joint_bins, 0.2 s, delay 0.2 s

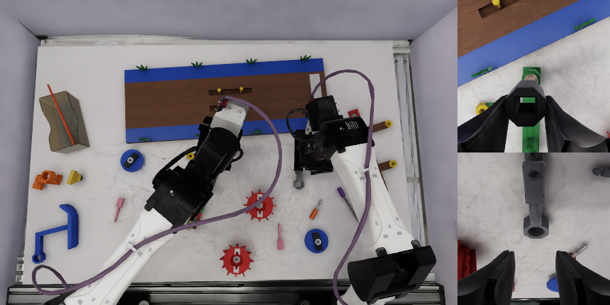R joints 12 125 108 -77 -1 14, 369 -218 78, -4 1 -100, -4 -100 -1, 35. L joints -38 115 106 -37 -13 -13, 428 5 176, 66 -24 -71, -35 -94 -1, 26. Camera 310 -6 841, 13 -1 -99, 0 -100 1

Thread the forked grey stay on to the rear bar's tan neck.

129 129 114 147 129 128 106 128 128 128 128 128 128 42
